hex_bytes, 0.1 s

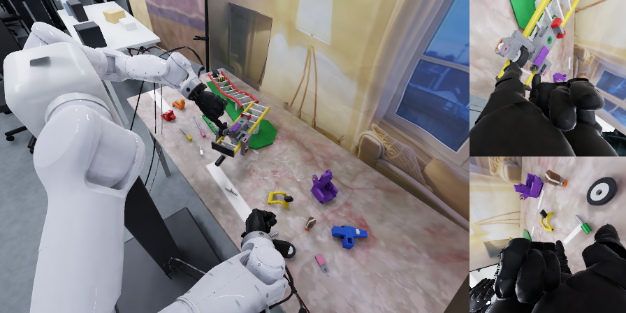R 110 677 292, 49 86 11, 17 3 -99, 61, tips -34 -113 184, -30 -191 189, -18 -134 104, -4 -136 98, 14 -135 95. L -56 549 662, 5 99 10, 86 1 -51, 28, tips 8 134 195, 10 173 183, 1 131 108, 14 131 99, 30 132 94. Camera 773, 0 75 66, 100 0 0

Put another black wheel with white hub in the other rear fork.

81B83E82B7F78037FE551800800800800800800800800800800800800800800800800800800800800800AC0800800800800800800800800800800800800800800800
